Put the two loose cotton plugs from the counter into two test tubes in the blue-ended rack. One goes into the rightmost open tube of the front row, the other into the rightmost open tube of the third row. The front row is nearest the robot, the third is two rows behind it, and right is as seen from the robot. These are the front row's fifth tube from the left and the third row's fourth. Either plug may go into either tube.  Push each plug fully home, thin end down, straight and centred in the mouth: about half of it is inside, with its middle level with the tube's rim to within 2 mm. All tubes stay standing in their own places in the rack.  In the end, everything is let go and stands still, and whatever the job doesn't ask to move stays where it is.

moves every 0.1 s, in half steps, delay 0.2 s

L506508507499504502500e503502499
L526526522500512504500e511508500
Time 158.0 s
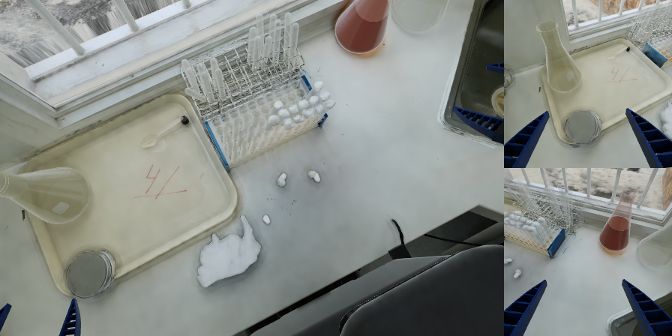C579 R596631309437556554566501575103e648596207 L414634217496556583600496508102e461630128

L555548542504522508500e525514501
L585562557507530511500e537520499
L607562568512536513500e542522501
L623550571517538513500e546522502
L628534569521534512500e546520502
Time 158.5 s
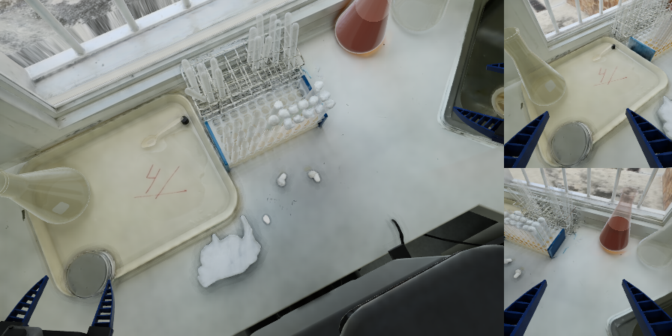C579 R596631309437556554566501575103e648596207 L426643227506552585599505490102e466633128

L618514561524528511500e544516502
L596500546521520508500e537512503
L560496527514512503500e523508502
L524498509506504500500e510504502
L506500502
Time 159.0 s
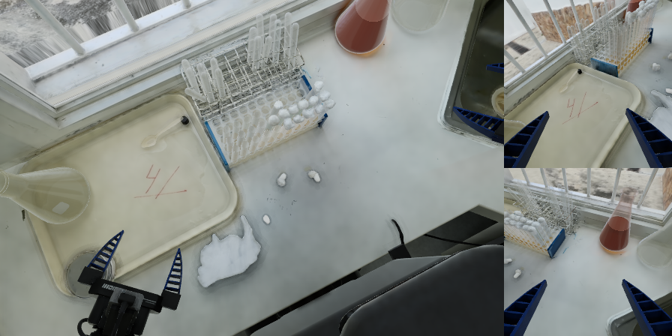C579 R596631309437556554566501575103e648596207 L453648242522538590593520468102e475637129

hold
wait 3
L504504501498502499500e495502502
L512512509498502495500e493508508
L524522522495506492500e487518519
L537530533492508486500e483530530
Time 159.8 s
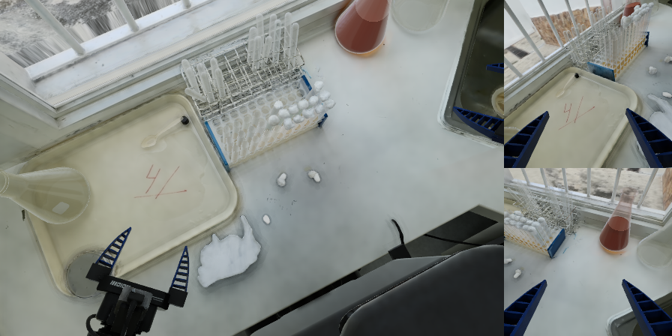C579 R596631309437556554566501575103e648596207 L455648242524537590592520467102e477638129

L552536543491510484500e479536539
L565540548489512483500e478540547
L578542555487514484500e476544557
L587544558484516486500e473546567
L596542557483518487500e472544575
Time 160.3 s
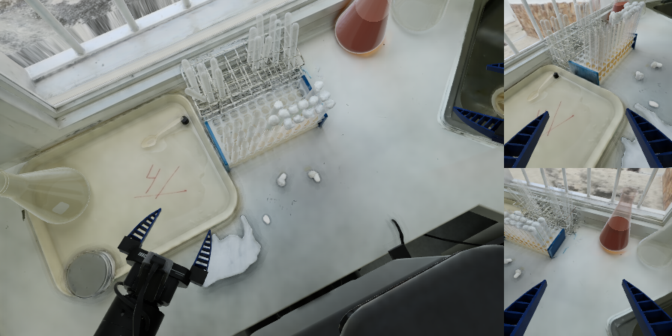C579 R596631309437556554566501575103e648596207 L467658252535542584591504460102e472646138

L599540554481518493500e473540579
L603536551480518497500e473536584
L600530546482516502500e475530585
L594528539485514507500e477522583
L588524533486512510500e481516580
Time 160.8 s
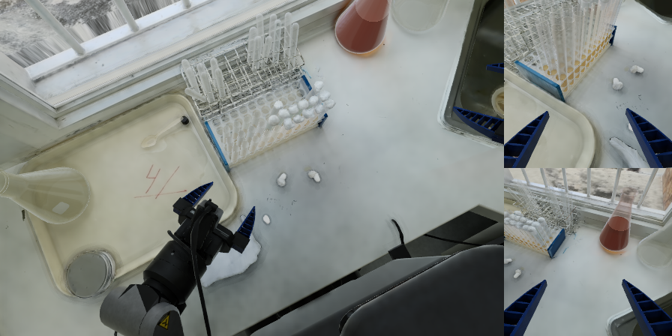C579 R596631309437556554566501575103e648596207 L490670265548553570586489449102e466656157

L578520527489510513500e483512579
L566516523492508516500e486508572
L555514518494506515500e488504566
L544510514497504514500e490500556
L533508510498502512500e491498546
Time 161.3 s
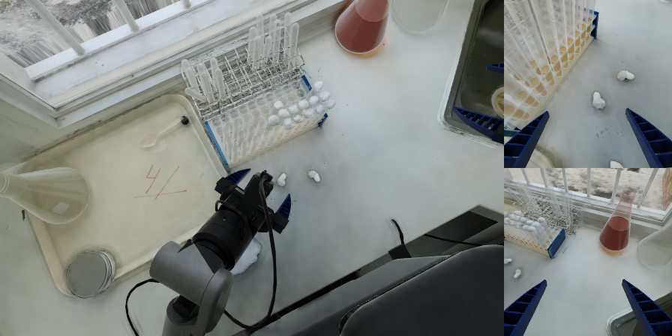C579 R596631309437556554566501575103e648596207 L509676273546565560583492445102e462659175

L522504508498502510500e494498534
L513502505500502506500e496498522
L506500502e499500508
hold
hold
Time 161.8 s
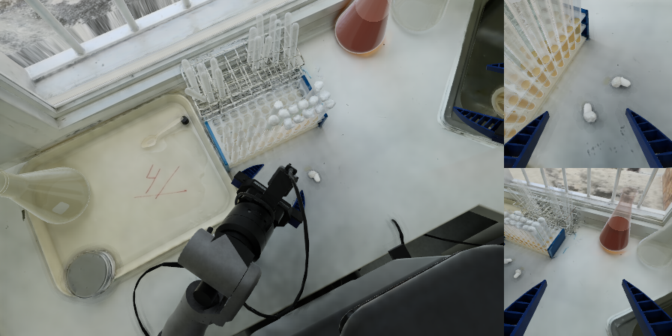C579 R596631309437556554566501575103e648596207 L515677275542569559583498444102e460659184

hold
hold
L499508502499498502460
L499514502499498502460
L503516499500500500460e477490500
L501514498500500500471e470488501
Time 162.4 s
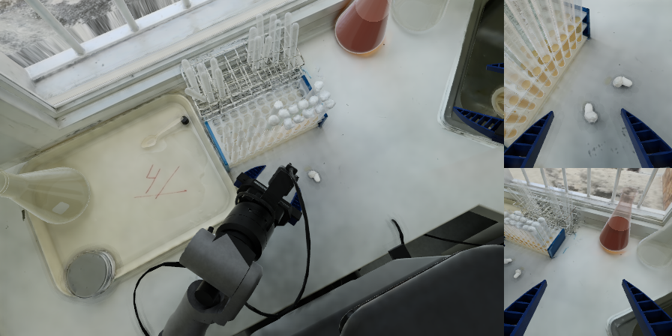C579 R596631309437556554566501575103e648596207 L515678275541570559583499445080e460659184

L499514497499500502483
L500512500500500500494
L498512499e480492501
L497514497e477490504
L499510497
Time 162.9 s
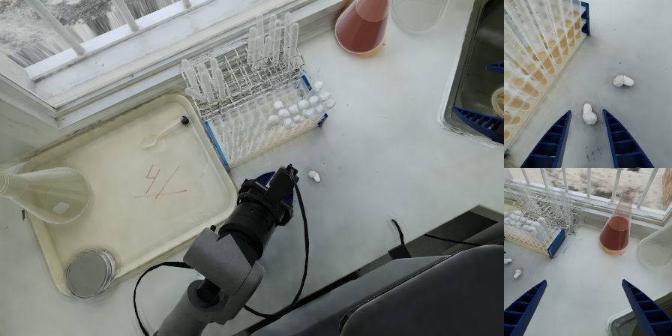C579 R596631309437556554566501575103e648596207 L516681275541569560584498445041e457658184

L501508498
L500506500
L498508499e485492507
L498510499e481490506
L498510499
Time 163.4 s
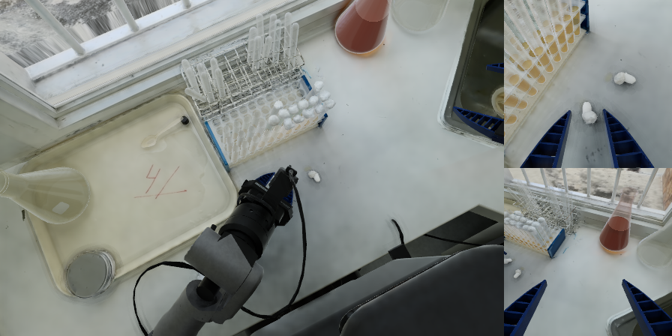C579 R596631309437556554566501575103e648596207 L516682275541569559583498445041e454656184

L498508499
L498508499
L499510497
L499510497e488494504
L499510497e487492506
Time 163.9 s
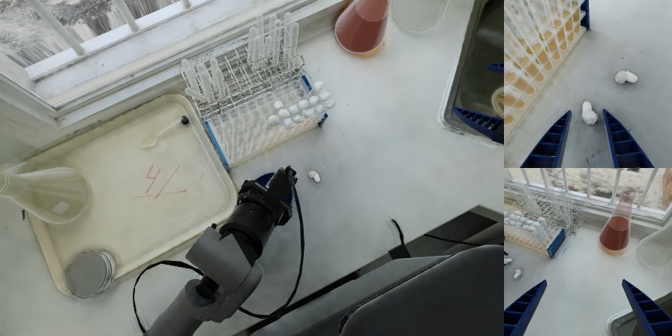C579 R596631309437556554566501575103e648596207 L516684275541569560583498445041e452655184

L496506499
hold
hold
hold
hold
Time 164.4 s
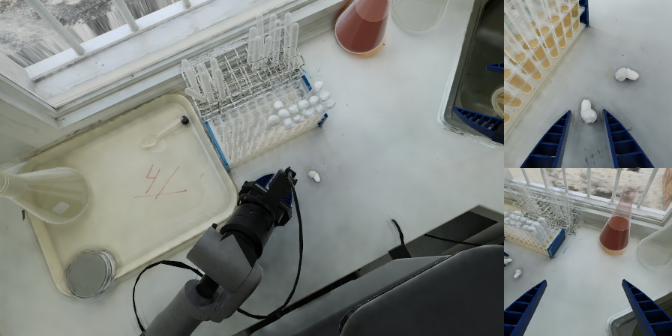C579 R596631309437556554566501575103e648596207 L516685275541570559583498445041e451655184

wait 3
L500500500498500499468
L500500500498500499468
L499500502499498502481
L499500502500498500493
L503500499500500500493
L501500498500500500493
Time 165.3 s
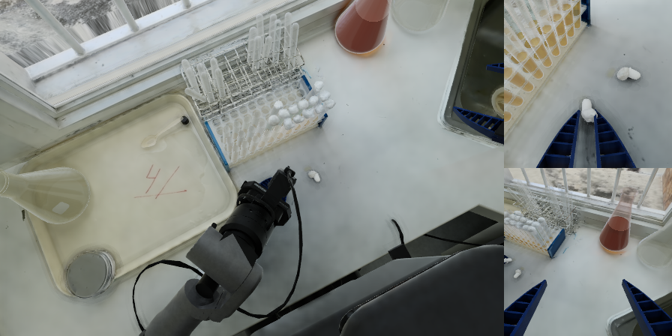C579 R596631309437556554566501575103e648596207 L515686275540570559584498445017e450654184

hold
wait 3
L501476503504504508490
L500452506506508513490
L502422524513510518490
L496410535513510522490
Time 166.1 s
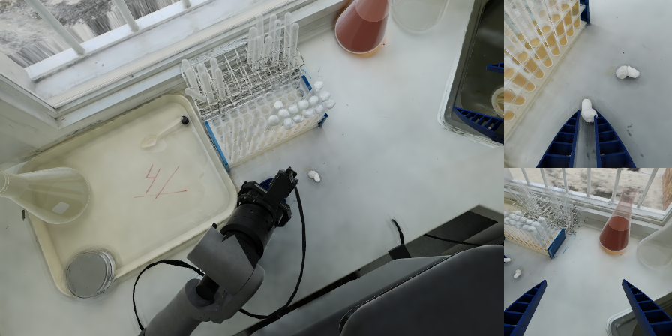C579 R596631309437556554566501575103e648596207 L515685274539571559583500445017e450654185

L494398545515512523490e469444619
L495396547517512523490e438396637
L490398543517514528490
L492398538515514529490
L494402545515512529490e471342596
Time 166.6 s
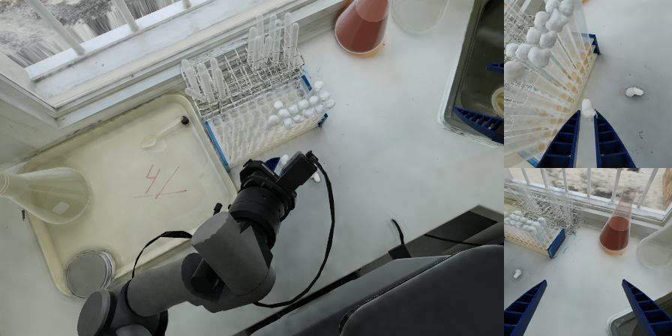C579 R596631309437556554566501575103e648596207 L514661283530572563575523438017e443640211

L492410555517512530490e492362574
L497432554514510525490
L501452554509508521490
L504478529512538543490e501420520
L503490510520568567490e488402504
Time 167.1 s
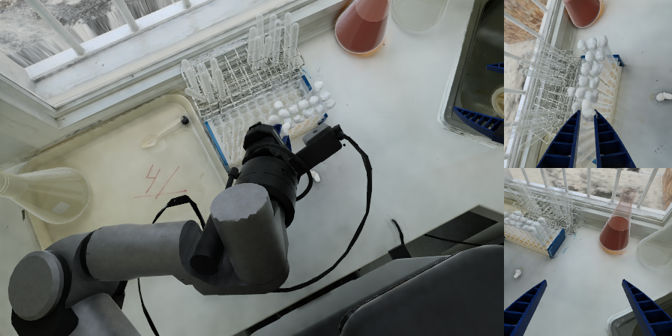C579 R596631309437556554566501575103e648596207 L512641294520570568560546435017e438608231

L492496504522576579490
L497498501520576578490
L499498502521576576490
L497498501521576576490e503426493
L498498499521576576490e505428491
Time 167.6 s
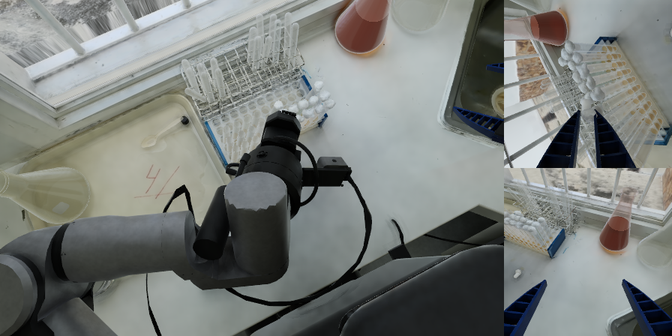C579 R596631309437556554566501575103e648596207 L513640297519571568477571433017e438590233

L497496501520576578490
L499498502520576578490
L499496504521576576490
L497496503521576576490
L497496503519576575490
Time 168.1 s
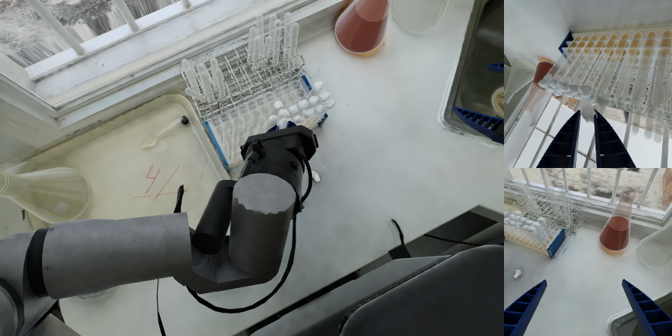C579 R596631309437556554566501575103e648596207 L513640297518571568406532491017e439575231

L497498501512542543490
L497496503505508510490e496502499
Le494512500
hold
hold
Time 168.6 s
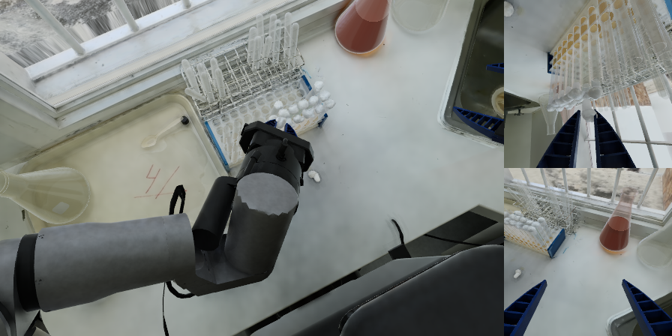C579 R596631309437556554566501575103e648596207 L512639297516570569405491531017e441568230

hold
L500508500
L499514502
L497520501
L496520500
L496518500
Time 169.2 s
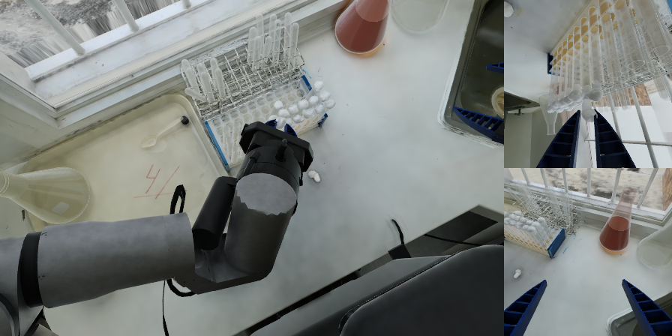C579 R596631309437556554566501575103e648596207 L512641297517570569406491532017e441570230

L498514499
L500512500
L500514500
L498514499
L498512499
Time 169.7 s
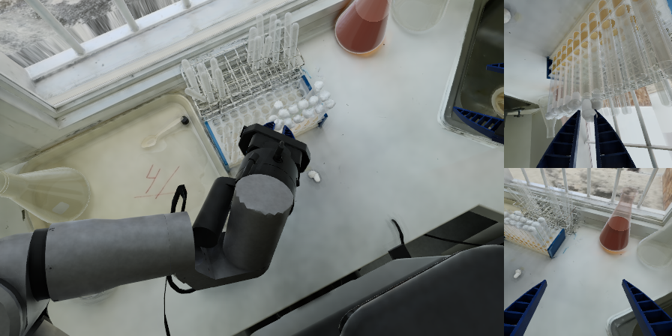C579 R596631309437556554566501575103e648596207 L511644297517570569406491532017e440572231

L497510501
L498508499
L498508499
L500508500
L498510499
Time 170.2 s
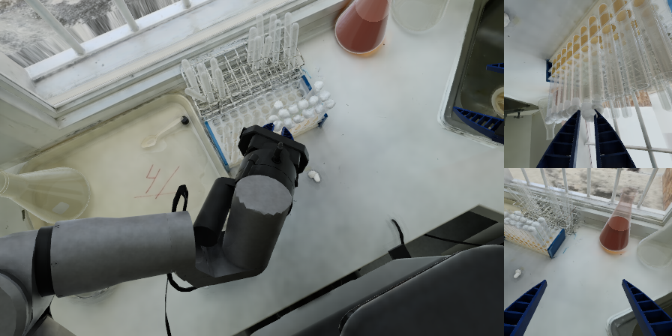C579 R596631309437556554566501575103e648596207 L511646298517570569405491532017e440574232

L497510501
L497510501
L498510499
L498510499
L498510499
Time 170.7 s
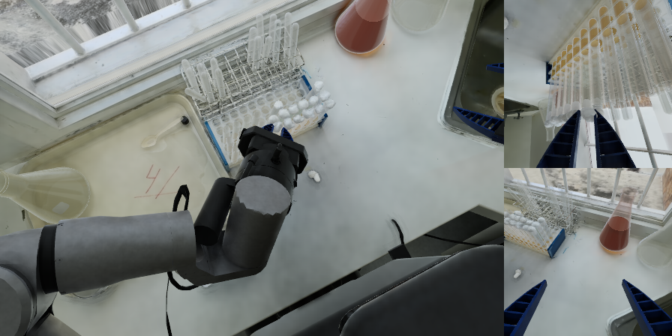C579 R596631309437556554566501575103e648596207 L511648298517570569406491532017e440575232

L497508501
L497510501
L498510499
L497510497
L497508497
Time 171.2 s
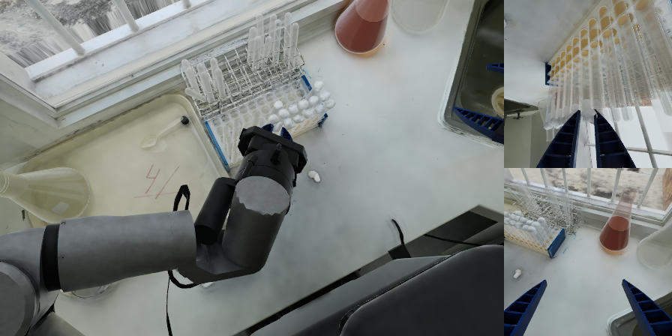C579 R596631309437556554566501575103e648596207 L511649298517570570406491532017e440576232

L497508497
L497508497
L497508497
L497508497
L497508497
L497508497
L499504497496500499514
L500500500496500499512
L500476500498498499509
L503448503
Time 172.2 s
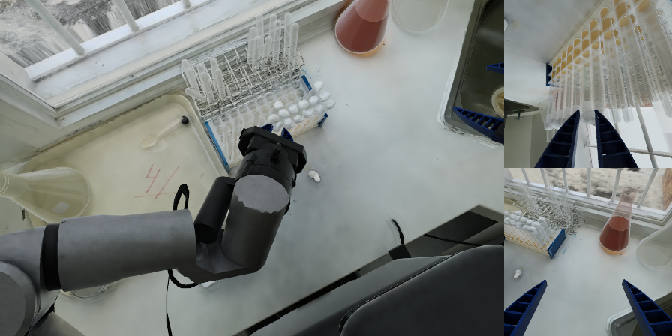C579 R596631309437556554566501575103e648596207 L511649298517570569406492532020e440576232

L510448491
L515460478
L511480483
L505488498
L499494502
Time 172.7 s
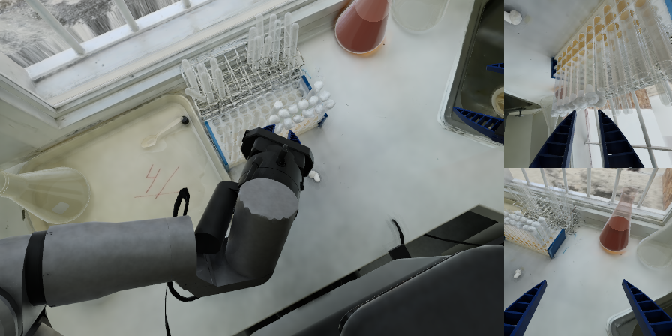C579 R596631309437556554566501575103e648596207 L513642295517571568405493531028e441570231

L499494502
L499494502
L499494502
L501496503
hold
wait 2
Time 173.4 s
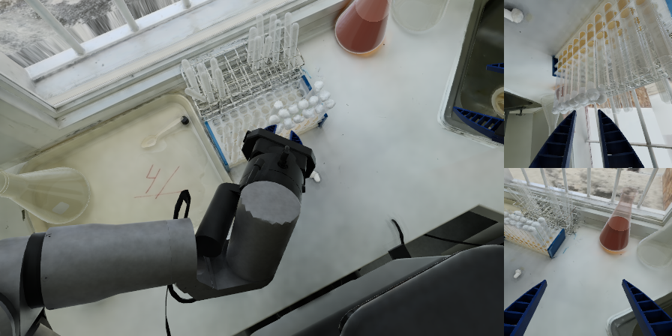C579 R596631309437556554566501575103e648596207 L513641294517571568405492531028e442571231

L504498506499500502500e504506506
L513500518492496504500e514524525
L529506519482492502500e529548543
L547510511468492499500e541564551
L559512490460498494500e544570548
L560510476459502489500e539564538
L541508475471502491500e526544522
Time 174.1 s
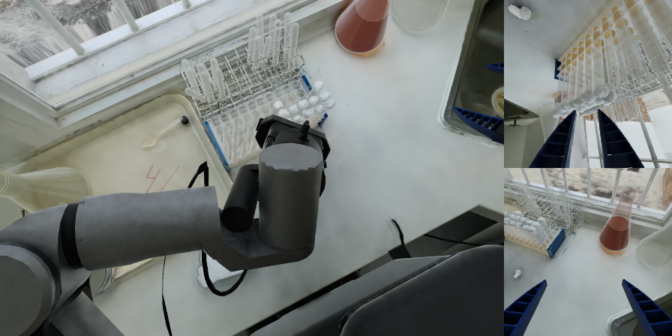C579 R596631309437556554566501575103e648596207 L519642297512581557404494528028e447578238

L519502488487500495500e512520509
L506502496
L503502497
L503504497
L501504496
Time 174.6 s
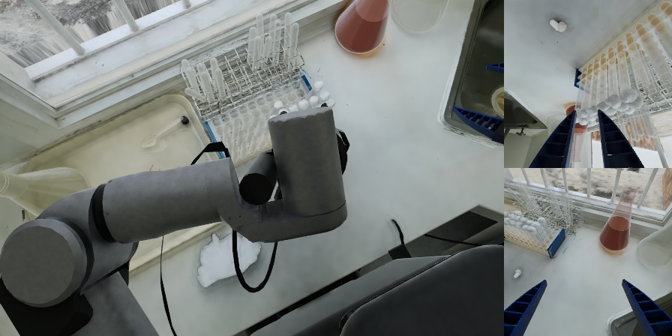C579 R596631309437556554566501575103e648596207 L525642294516589543404503529028e452587243

L501504498
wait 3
L503512499493494495500e502508501
L505544493475476486500e508524507
L511584483453452476500e517546513
L517612472438434471500e527564514
L525622462428424469500e532576512
L529620455426420475500e535578509
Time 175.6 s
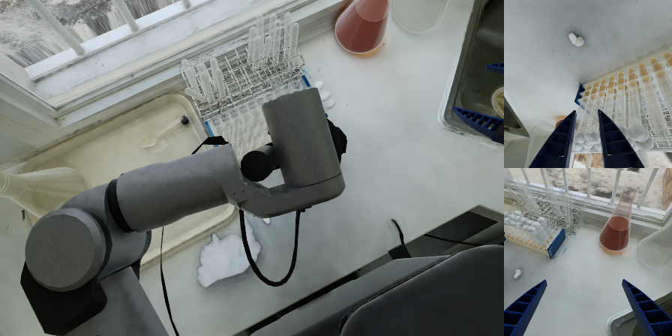C579 R596631309437556554566501575103e648596207 L527654292520595526402520502028e455593245

L532604454430424480500e537570505
L530580460445440486500e530556500
L519550477467464492500e518534498
L508520490486486497500e509514499
L500504500
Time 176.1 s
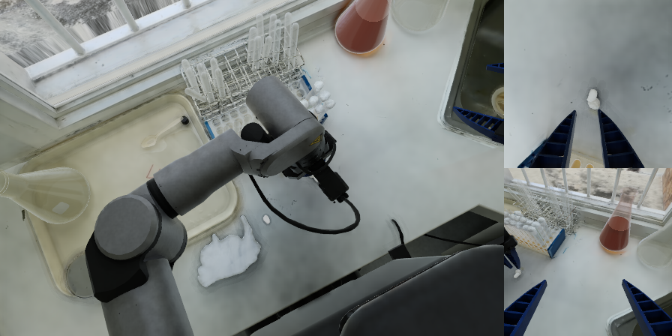C579 R596631309437556554566501575103e648596207 L535679281534593488427518434028e462609246

hold
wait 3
L500504500
L500508500
L501510498
L501512498e502480505
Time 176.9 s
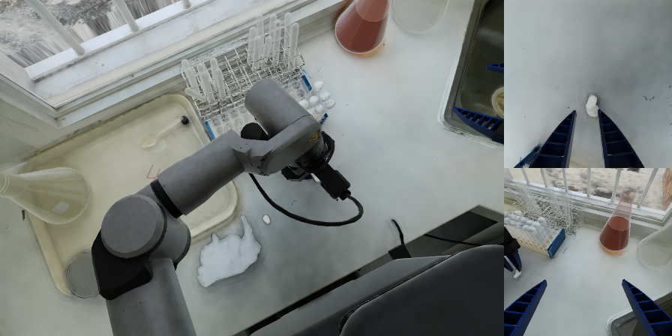C579 R596631309437556554566501575103e648596207 L535680281536592485430516431028e463610246

L501510498500502500500e502476507
L492512499
L491512501
L492514499
L493516495
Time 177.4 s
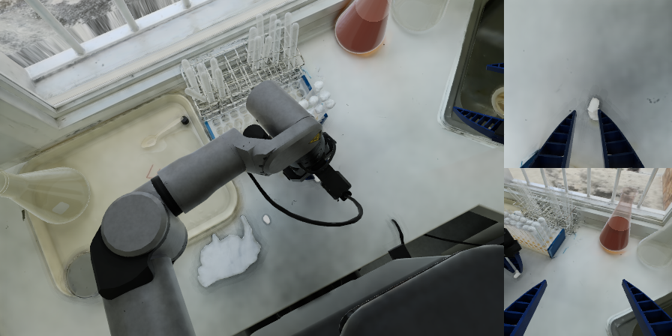C579 R596631309437556554566501575103e648596207 L537681281536592486429517431028e463608247

L493520495e503492503
L494522493e503492503
L488524491
L486526491
L487528489496500505500
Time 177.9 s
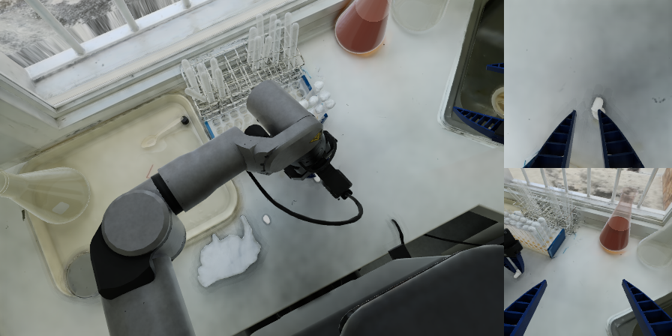C579 R596631309437556554566501575103e648596207 L537681282537592487429519432028e464606247

L487530489496500505500
L486530486496500505500
L486528486494500504500
L487528484494500504500
L500500500500500500500
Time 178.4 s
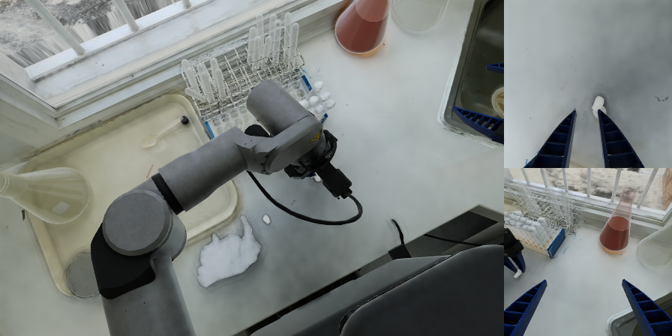C579 R596631309437556554566501575103e648596207 L538682283537592488429520432028e464606247

hold
L499500497
L497500497
hold
L496502500
hold
L497476497
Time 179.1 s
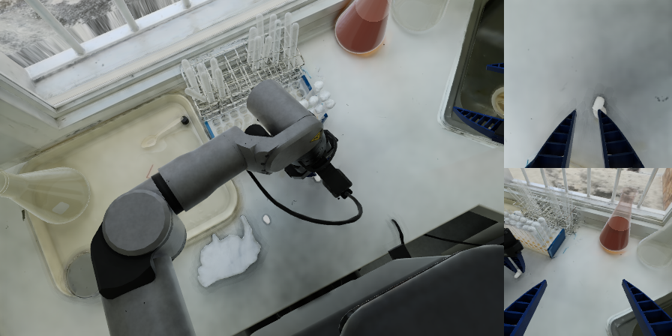C579 R596631309437556554566501575103e648596207 L538681283538592487429520432028e463605247

L500450494
L476438485
L451442471
L429442461
L425436455
L419434455e420440451
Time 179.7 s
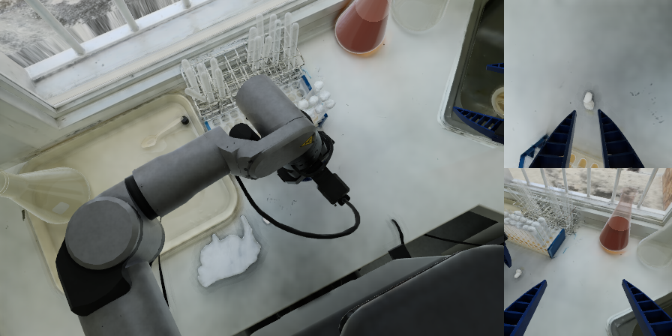C579 R596631309437556554566501575103e648596207 L533671279537592487429519432028e457600246

L421434454e427436445
L419434455
L419434453
L423434454
L423434454
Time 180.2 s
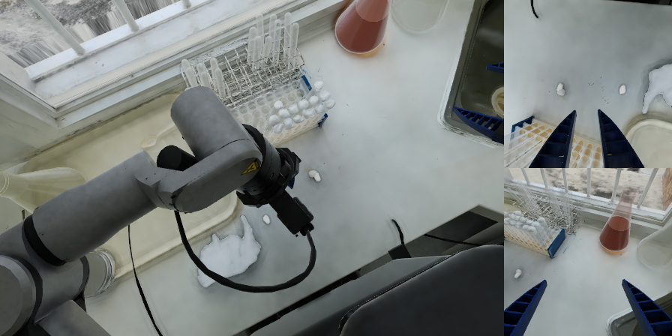C579 R596631309437556554566501575103e648596207 L512654265537592487429519432028e437586231

L423434454e456442417
L421434454e463440411
L421436455
L423438454
L436444461
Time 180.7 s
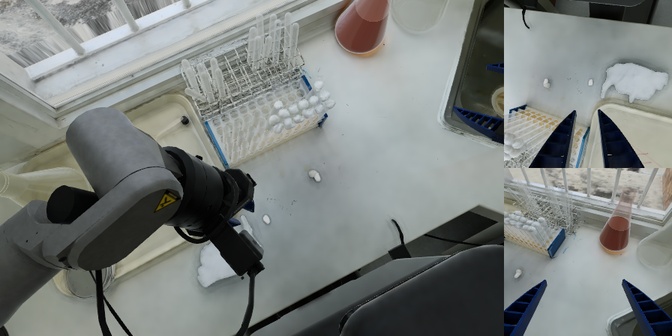C579 R596631309437556554566501575103e648596207 L492637252538592487429519432028e425575212

L444452466
L470472483e499474461
L490488498e504480484
hold
hold
